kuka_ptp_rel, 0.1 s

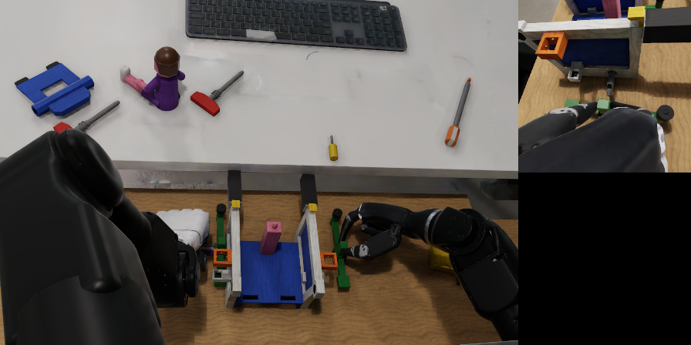R joints -27 -13 13 23 -36 15 43, 437 -66 -79, -26 69 -68, 97 17 -19, 13, tips -22 95 165, -22 132 173, -27 102 120, -46 104 116, -64 103 111. L joints -70 24 -135 9 -64 20 59, 429 155 -103, 7 -31 -95, 100 7 5, 17, tips -5 95 163, -4 135 174, 7 99 121, 26 105 118, 44 109 116. Camera 8 192 713, 57 -13 -81, -2 -99 14

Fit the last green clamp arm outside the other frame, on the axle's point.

R: PTP_REL {A1 0.01, A2 0.13, A3 -0.35, A4 0.25, A5 -0.23, A6 -0.37, A7 0.09}
R: GRIP(0.0)
L: GRIP(0.0)
